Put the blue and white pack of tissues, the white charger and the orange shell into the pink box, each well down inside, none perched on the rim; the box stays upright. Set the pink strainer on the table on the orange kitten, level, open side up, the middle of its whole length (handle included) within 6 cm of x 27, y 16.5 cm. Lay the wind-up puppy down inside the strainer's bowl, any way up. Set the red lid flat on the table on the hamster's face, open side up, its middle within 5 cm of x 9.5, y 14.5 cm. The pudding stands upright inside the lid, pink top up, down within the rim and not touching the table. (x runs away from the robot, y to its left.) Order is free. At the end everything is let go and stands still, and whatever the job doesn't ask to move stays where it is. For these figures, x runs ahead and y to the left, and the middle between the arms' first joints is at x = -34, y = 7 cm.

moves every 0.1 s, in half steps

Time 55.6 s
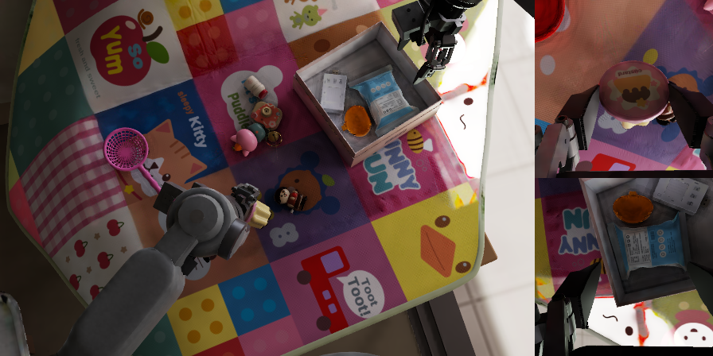C573 R558780383473594477472515595072e603663326 L490806325516594531545465582056e419738234

L477478487516514532490e473464515
L474480488518516530490e470460516
L466484488517514532490
L471486485516514532490
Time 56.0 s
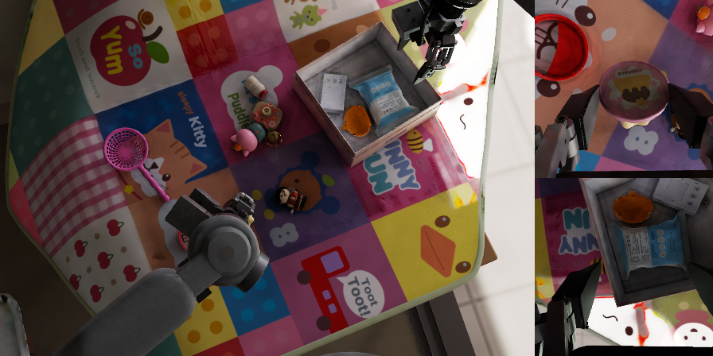C573 R558780383473594477472515595072e603663326 L483803323497591542560468573056e415732236

L473490486516514532490
L469492486517514532490
Re491492502 L467494484516514532490e484474510
Re489492501 L467496484515514534490e488474513
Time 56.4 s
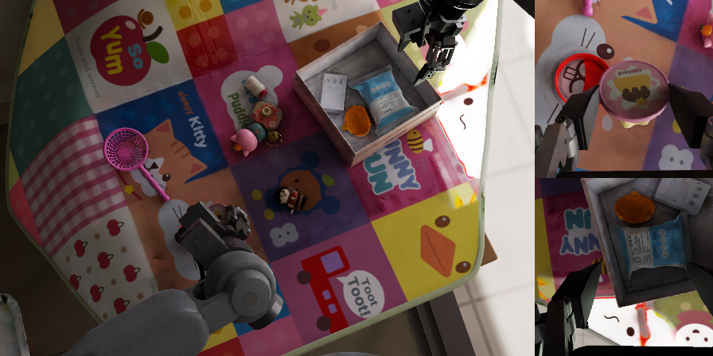C573 R559780382473594477472516595072e602662327 L475801321480582554574476563056e412729237

L466498490517514534490
L470506483516514532490
L470514483516512532490
L473522486514512531490
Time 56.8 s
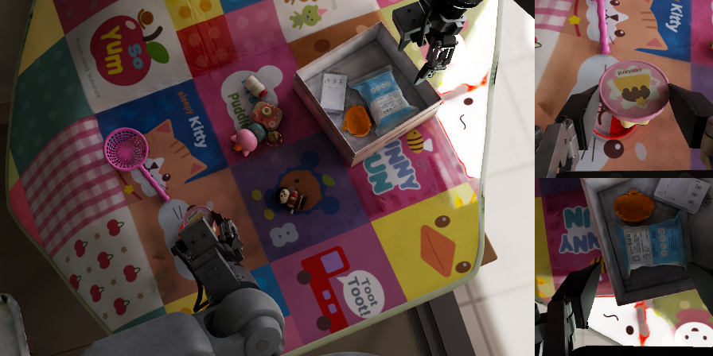C573 R559780383474594477472515595072e602662326 L468802319468567567584488553056e412729237

R479508481502508501480 L481534488513512533490
R461520461502514499480 L487536494514512531490e525542485
R453524440500514500486 L496536493507506519490e521542473
R452526438502516501500 L494530492500500508490
